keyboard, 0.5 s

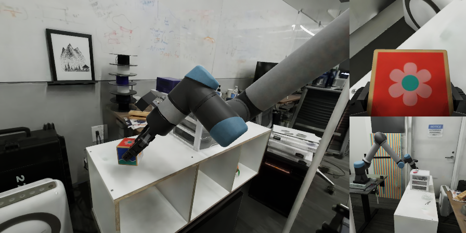R -103 270 432, -63 78 5, 10 3 99, 55. Camera 654, 3 34 94, 100 -8 0

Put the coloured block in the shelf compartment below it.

> d60 r48 s46 k2 e18 l8 x40
